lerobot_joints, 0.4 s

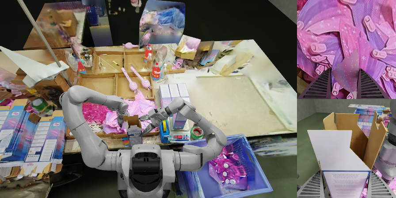R joints -39 -54 -22 -142 41 -53 69, 268 51 278, -24 78 -58, 96 29 0, 105. L joints -62 31 155 -128 155 -14 39, 388 180 79, 3 3 -100, 63 -77 0, 63. Camera -173 9 1280, 56 -2 -82, 0 -100 3
{"right_j1.pos": -39.2, "right_j2.pos": -54.2, "right_j3.pos": -21.9, "right_j4.pos": -141.9, "right_j5.pos": 40.6, "right_j6.pos": -53.2, "right_j7.pos": 69.4, "right_grip.pos": 87, "left_j1.pos": -62.3, "left_j2.pos": 31.4, "left_j3.pos": 154.7, "left_j4.pos": -127.6, "left_j5.pos": 155.1, "left_j6.pos": -13.7, "left_j7.pos": 39.4, "left_grip.pos": 52}

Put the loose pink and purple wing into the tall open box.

{"right_j1.pos": -39.2, "right_j2.pos": -54.2, "right_j3.pos": -21.9, "right_j4.pos": -141.9, "right_j5.pos": 40.6, "right_j6.pos": -53.2, "right_j7.pos": 69.4, "right_grip.pos": 81, "left_j1.pos": -64.2, "left_j2.pos": 32.4, "left_j3.pos": 155.2, "left_j4.pos": -128.5, "left_j5.pos": 154.8, "left_j6.pos": -13.5, "left_j7.pos": 40.3, "left_grip.pos": 48}
